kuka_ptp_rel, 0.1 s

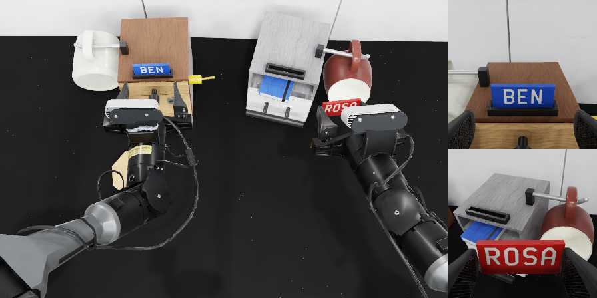R joints 18 73 -40 58 -10 -50, 379 -212 209, 91 16 -37, 14 -99 -8, 63. L joints -43 104 -56 -60 -52 40, 447 107 171, 99 2 -17, 2 -100 0, 80. Camera 22 -14 884, 40 -1 -92, -2 -100 0

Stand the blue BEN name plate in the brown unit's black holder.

R: PTP_REL {A1 2.86, A2 3.73, A3 -2.29, A4 1.15, A5 -5.41, A6 0.83}
R: GRIP(58.0)
L: PTP_REL {A1 0.04, A2 0.04, A3 0.00, A4 0.05, A5 0.00, A6 -0.04}
L: GRIP(79.5)
